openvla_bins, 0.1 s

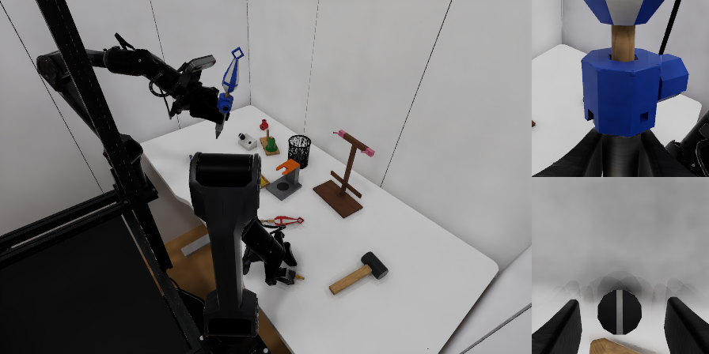R 62 248 735, 55 69 46, 19 -64 74, 47. L -100 -138 635, 81 57 -12, -45 47 -76, 18. Camera 696, 0 -75 -67

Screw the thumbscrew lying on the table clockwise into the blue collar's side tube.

128 128 128 128 128 128 121 128 128 128 128 128 128 0
